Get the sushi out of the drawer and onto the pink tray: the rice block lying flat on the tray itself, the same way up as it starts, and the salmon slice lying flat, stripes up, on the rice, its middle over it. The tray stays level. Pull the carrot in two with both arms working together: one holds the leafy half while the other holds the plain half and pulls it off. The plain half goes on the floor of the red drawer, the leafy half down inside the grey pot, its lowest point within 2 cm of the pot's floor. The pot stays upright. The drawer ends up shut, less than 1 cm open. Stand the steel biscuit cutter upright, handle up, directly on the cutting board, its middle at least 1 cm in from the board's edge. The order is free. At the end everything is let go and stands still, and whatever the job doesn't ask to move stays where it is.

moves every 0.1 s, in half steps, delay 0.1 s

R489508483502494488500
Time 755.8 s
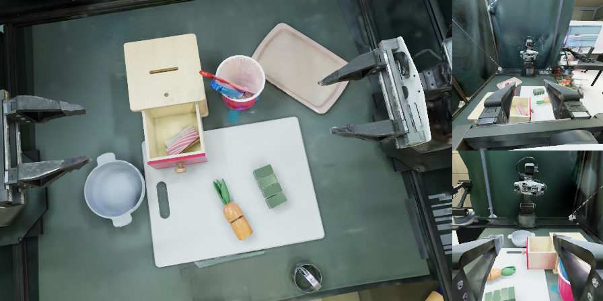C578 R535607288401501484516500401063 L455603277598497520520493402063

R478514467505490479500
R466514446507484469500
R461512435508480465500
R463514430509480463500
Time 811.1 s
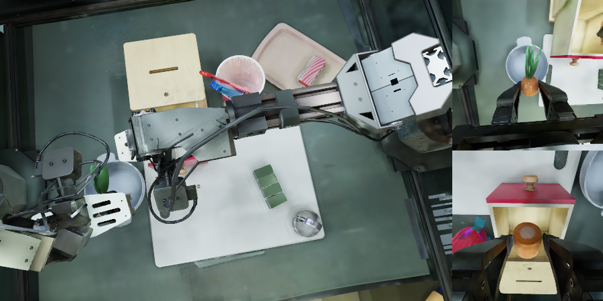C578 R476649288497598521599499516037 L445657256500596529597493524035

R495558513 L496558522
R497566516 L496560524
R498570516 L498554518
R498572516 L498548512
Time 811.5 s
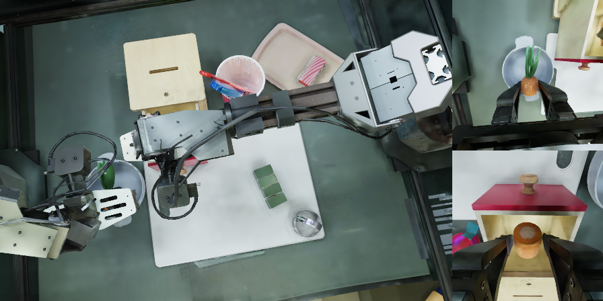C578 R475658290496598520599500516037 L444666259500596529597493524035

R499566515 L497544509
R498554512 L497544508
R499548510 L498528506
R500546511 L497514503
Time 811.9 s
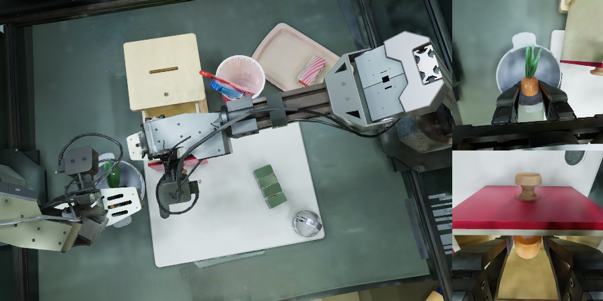C578 R474668291496598520599500516037 L444673260500596529597492524035

R502532507 L496508505
R500518506 L496506505
R502514505501500498514 L494506504500498500514
R502514505501500498508 L494506504500498500510
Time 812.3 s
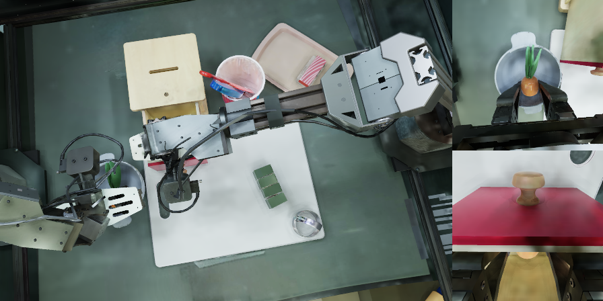C578 R474670292496598520599500516037 L445673260501596529597492524036

R502514505501500498506 L494506504501500503508
R501512504 L497504503
R501508503 L499502504
R501508503
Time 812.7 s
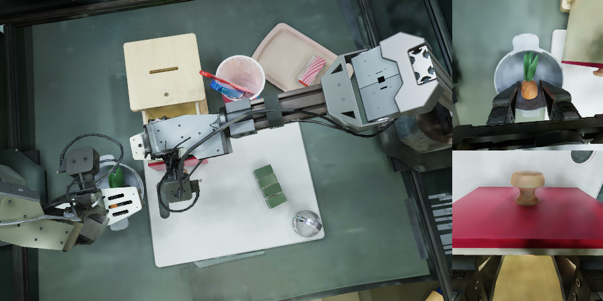C578 R474671292496598520599501516044 L444674260500596529597493524044

R503476497 L498474499
R503444491 L498450493
R502412484 L500426487
R498384476 L502414482
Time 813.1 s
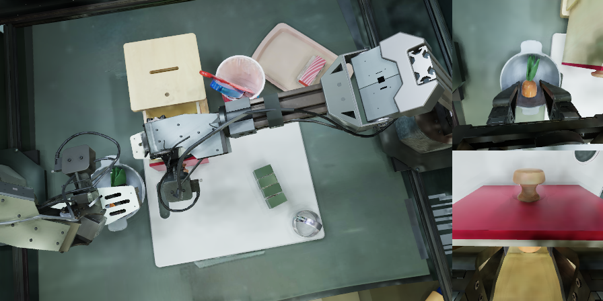C578 R476666292500598521599497514044 L443668260498595530597494525044

R499374461501496504500 L479414476
R503376450502496505500 L458418470
R513410434511496506500 L449432469
R520444420516496508500 L448446473
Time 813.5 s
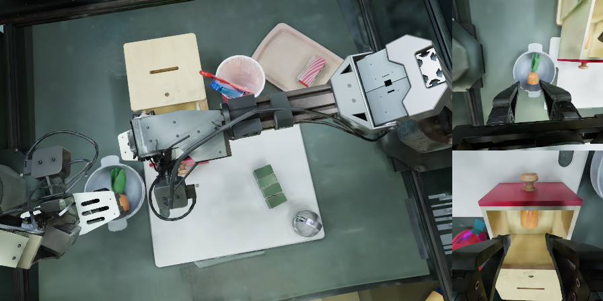C578 R477649287500597524599497514044 L437654256499595530597493524044

R525464411520496509500 L447454477
R516472436513494507500 L463472485
R512502449517496506506 L467478486
R506528460525500507506 L462476487
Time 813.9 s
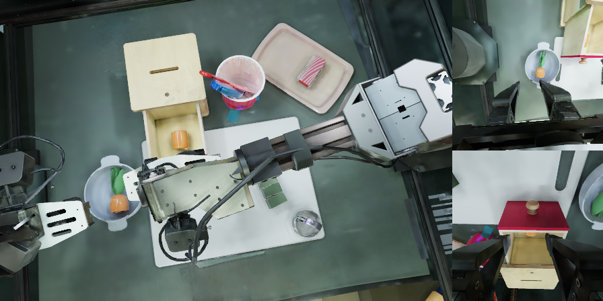C578 R480647274496594533599499516046 L430648252500596529597493524044

R503538463526498505500 L462476487
R497560471525494502500 L476486491
R488572492523496502500 L489494496
R483574511522498504500 L494500500
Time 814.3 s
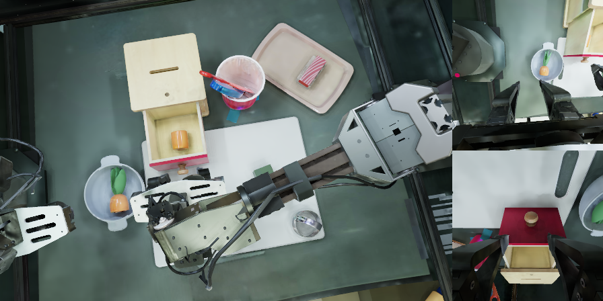C578 R479655270493588546599500516049 L426645251500596529597492524044

R484554539515498501500
R484530562509498499500
R487516559
R487504574
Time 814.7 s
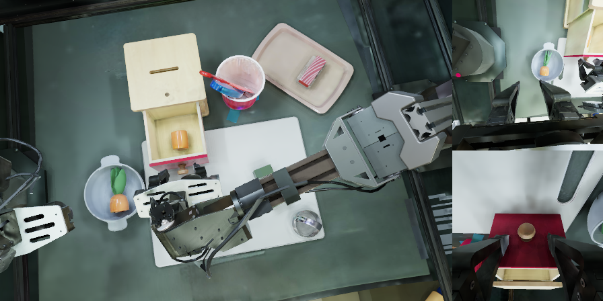C578 R477663277492585551599499516049 L426645251500596529597493524044

R486496580
R487490566
R486484569
R487484567
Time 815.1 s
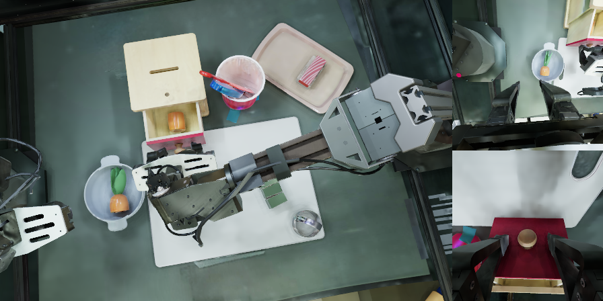C578 R475665288494585552599498516049 L425645251500596529597493524044

R487486566
R487484559
R489484549
R491484537
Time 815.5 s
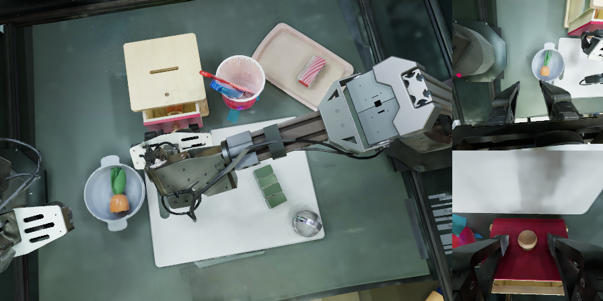C578 R474666298493585552599498516049 L425645251500596529597493524044

R493484527
R494484523
R496484524
R496482524
